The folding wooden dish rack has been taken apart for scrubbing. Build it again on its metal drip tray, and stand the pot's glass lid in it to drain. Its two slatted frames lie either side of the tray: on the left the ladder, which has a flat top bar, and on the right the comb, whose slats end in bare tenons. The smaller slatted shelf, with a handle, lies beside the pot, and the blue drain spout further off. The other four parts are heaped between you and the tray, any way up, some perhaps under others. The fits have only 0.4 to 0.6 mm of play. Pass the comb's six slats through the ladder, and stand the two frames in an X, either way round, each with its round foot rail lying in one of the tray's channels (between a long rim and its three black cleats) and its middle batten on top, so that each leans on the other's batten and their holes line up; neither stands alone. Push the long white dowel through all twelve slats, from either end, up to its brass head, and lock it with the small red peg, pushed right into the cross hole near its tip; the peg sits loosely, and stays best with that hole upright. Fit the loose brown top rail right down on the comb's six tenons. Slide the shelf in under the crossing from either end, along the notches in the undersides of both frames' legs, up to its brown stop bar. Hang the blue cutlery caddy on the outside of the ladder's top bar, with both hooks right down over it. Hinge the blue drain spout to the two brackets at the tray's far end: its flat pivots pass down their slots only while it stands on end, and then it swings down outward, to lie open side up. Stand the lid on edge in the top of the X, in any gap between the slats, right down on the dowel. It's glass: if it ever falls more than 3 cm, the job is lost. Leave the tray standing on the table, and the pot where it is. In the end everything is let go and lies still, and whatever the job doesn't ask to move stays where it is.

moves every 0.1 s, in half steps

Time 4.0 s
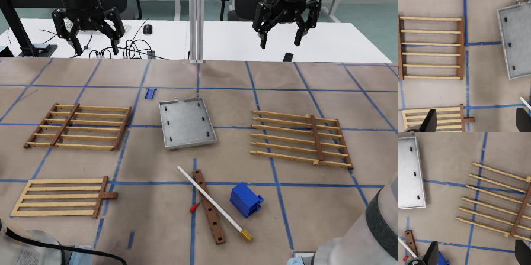C546 R554574400502600495599498514088 L440577392503600496600496498088

L502516516504476500464
L507534530508450500464
L512562556512410496464
L518584576516378494490
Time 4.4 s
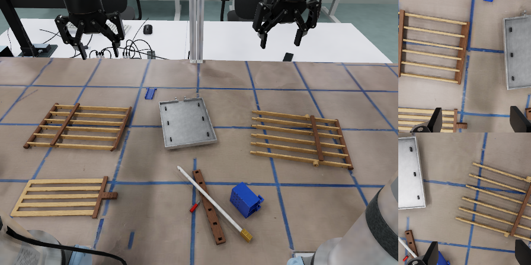C546 R554574400502600495599498514088 L440581396504600500599496516071

L521600589518354487475
L523610599520342483489
L525614603521334479500
L525616603521332475500
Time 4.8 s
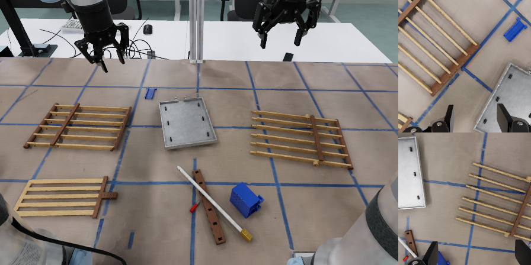C546 R554574400502600495599498514088 L443593407506599511570488571052

L525616603521330469500
L525616603521328465500
L523614601519328457500
L523612601519328451500
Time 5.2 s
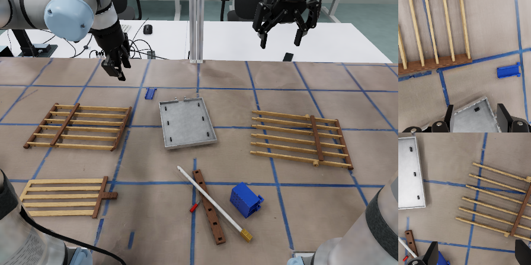C546 R554574400502600495599498514088 L445606419506597524509475597052

L523612601520326443500
L523612599522326439500
L523614601522326433500
L523616603524326431500
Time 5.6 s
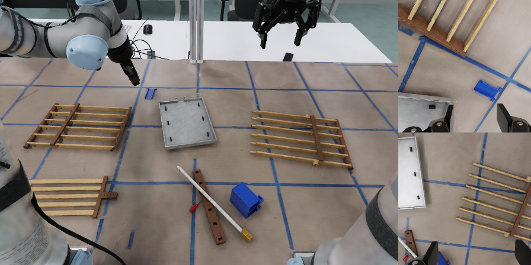C546 R554574400502600495599498514088 L448618430507593536444473578052

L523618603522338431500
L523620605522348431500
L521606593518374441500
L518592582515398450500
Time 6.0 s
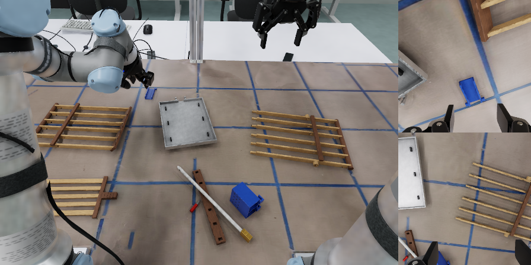C546 R554574400502600495599498514088 L450631441504588547405489529052

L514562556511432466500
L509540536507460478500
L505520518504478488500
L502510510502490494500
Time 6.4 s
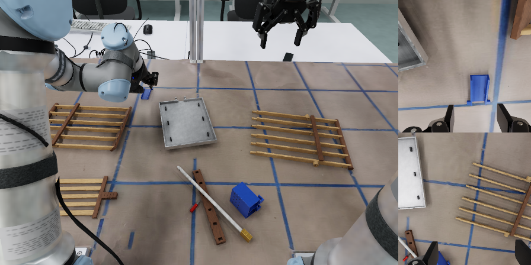C546 R554574400502600495599498514088 L452637447503586551400500507052

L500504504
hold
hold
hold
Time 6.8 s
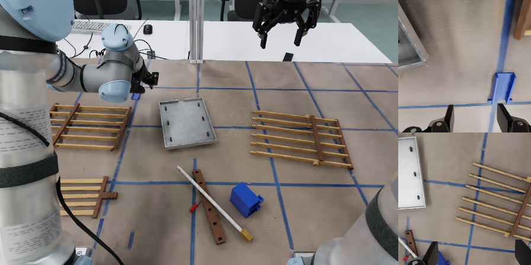C546 R554574400502600495599498514088 L452638447504586552400501506052

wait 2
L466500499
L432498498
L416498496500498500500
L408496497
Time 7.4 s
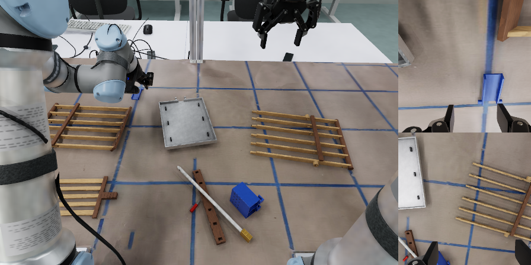C546 R554574400502600495599498514088 L446638447503586551400500506052

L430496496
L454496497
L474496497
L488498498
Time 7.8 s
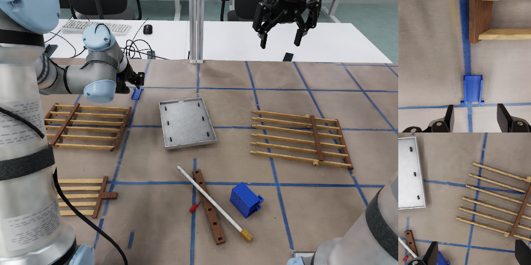C546 R554574400502600495599498514088 L439638447503586551400500505052

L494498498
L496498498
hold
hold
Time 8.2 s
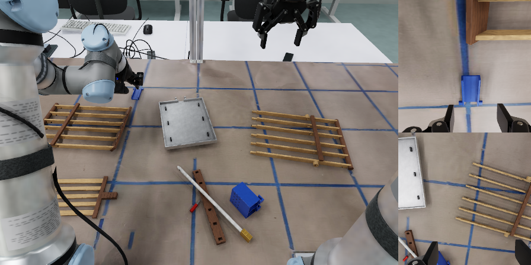C546 R554574400502600495599498514088 L438638447503586552400500505052

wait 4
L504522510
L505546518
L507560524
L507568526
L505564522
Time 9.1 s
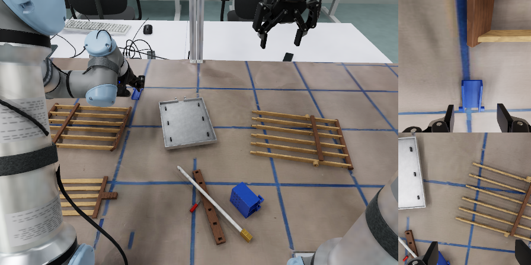C546 R554574400502600495599498514088 L439643449503586552400501505052

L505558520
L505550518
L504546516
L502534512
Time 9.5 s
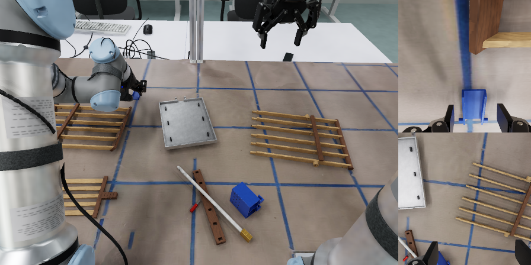C546 R554574400502600495599498514088 L439649451503586552400501505052

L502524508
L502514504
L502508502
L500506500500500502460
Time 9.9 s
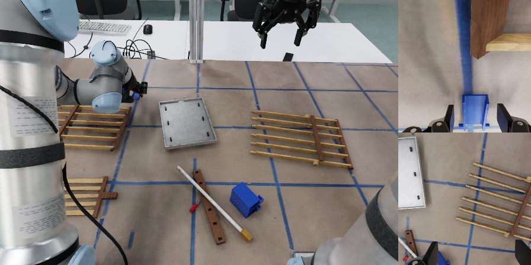C546 R554574400502600495599498514088 L440651452503586552400501505052

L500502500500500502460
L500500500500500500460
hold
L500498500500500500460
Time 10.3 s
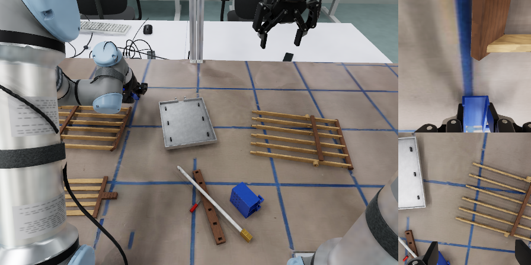C546 R554574400502600495599498514088 L440652452503586552400500505029

L500498498500500500471
L500498498500500500471
L500498498500500500471
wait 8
L500474502
L500448500
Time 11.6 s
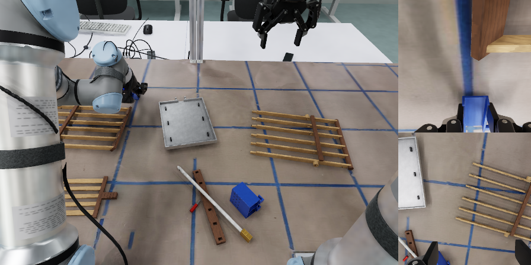C546 R554574400502600495599498514088 L440651452503586552400500505029

L504422500502506504490
L508404500502512508490
L524384495507536528490
L540368491511558544490
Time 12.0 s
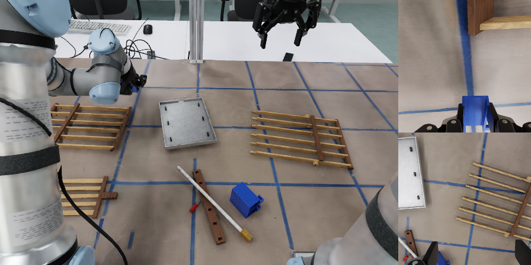C546 R554574400502600495599498514088 L441640451502585552401496511029

L558376486516582566490
L570390484518600584490
L580422482519610596490
L583450480519616606490
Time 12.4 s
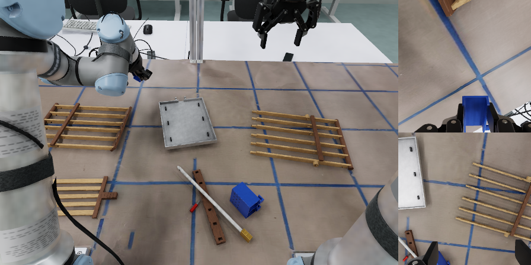C546 R554574400502600495599498514088 L448627450498581559418465545029

L585472480517618610490
L587486480515618614490
L585496480511614618490
L585500480509612620490
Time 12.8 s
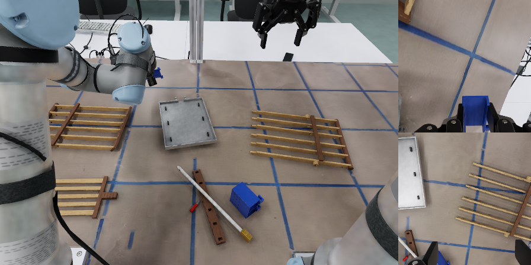C546 R554574400502600495599498514088 L459624447492574567472434570029

L583502480508608624490
L581502480506606626490
L579502480506602630490
L579500480506600632490
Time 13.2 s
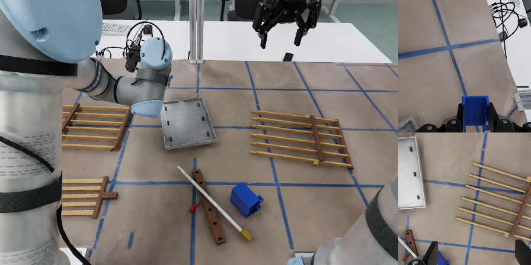C546 R554574400502600495599498514088 L468624445487566574539435565029

L580500482504596630490
L580500482504592628490
L580504482501582618490
L580506482501572608490
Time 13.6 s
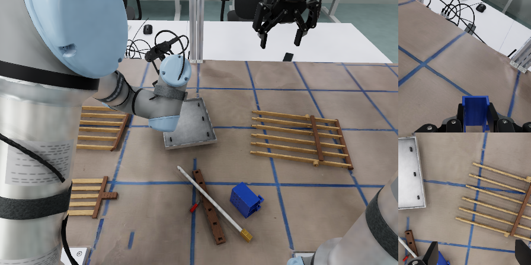C546 R554574400502600495599498514088 L478624443485557581586468539029

L566518484500552584490
L552528487502538564490
L534540491501524542490
L522548493501514526490
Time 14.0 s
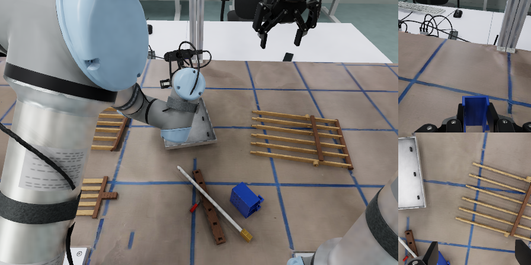C546 R554574400502600495599498514088 L484626441484552584598496522029

L512540498500508514490
L506528498500504506490
L504518500
L502510500
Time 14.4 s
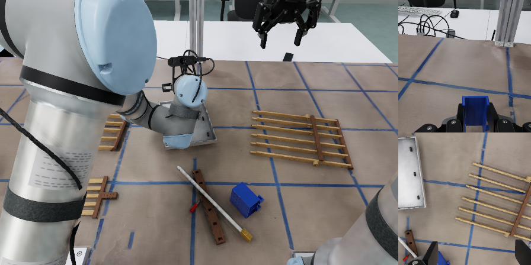C546 R554574400502600495599499514088 L485630441484551584598500519029

L502506500
L502504500
hold
hold
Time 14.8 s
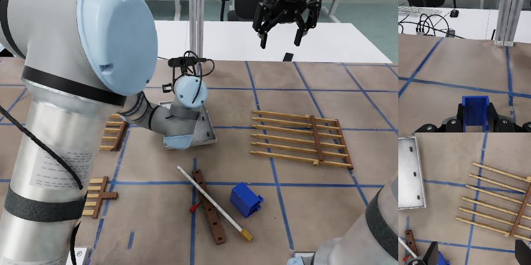C546 R554574400502600495599499514088 L486630441484551584598500519029

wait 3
L500502500
L500504500
L500506500
L500506500498498500490
L500508500
L500508500
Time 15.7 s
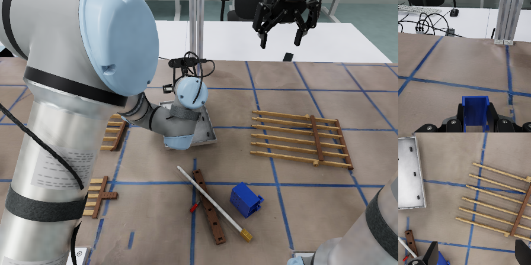C546 R554574400502600495599499514088 L486631441484551584598500519029

L498508500
L498508500
L498508500
L498508500
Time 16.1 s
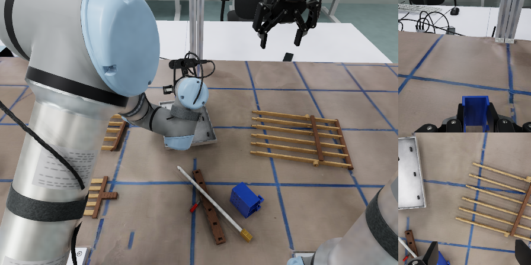C546 R554574400502600495599499514088 L486632441483552584598500520029

L498508500
L498506500
L498508500
L498508500
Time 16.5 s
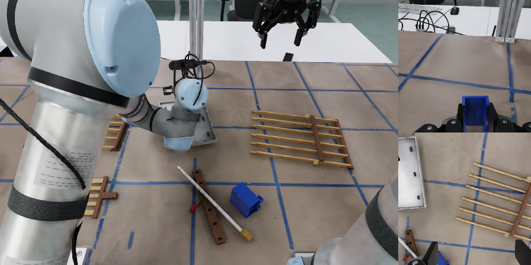C546 R554574400502600495599499514088 L486633441483552584598500520029

L500508500
L500510500
L500508500
L500508500
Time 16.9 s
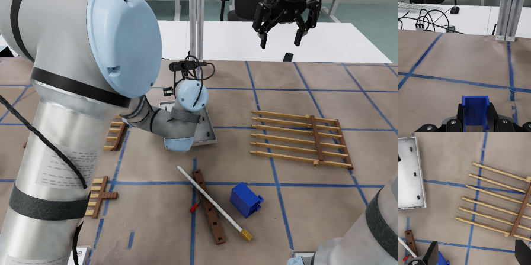C546 R554574400502600495599499514088 L486634441483552584598500520029

L498508500
L498508500
L498508500
L498508500
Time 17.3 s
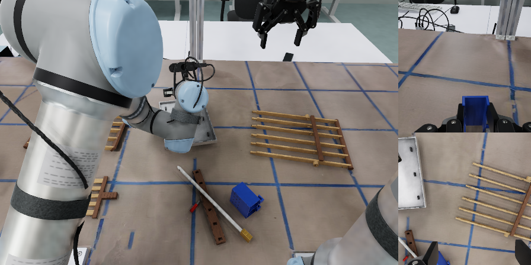C546 R554574400502600495599499514088 L486635441483552584598500520029

L500508500
L500508502
L500508502
L500508502
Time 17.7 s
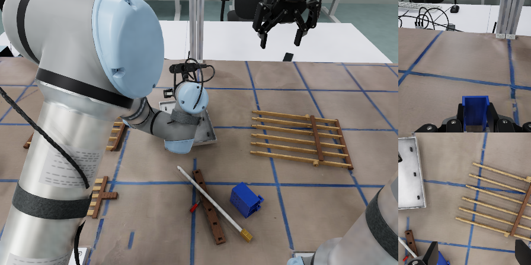C546 R554574400502600495599499514088 L486636441483552584598500520029

L498508500
L498506500
hold
hold
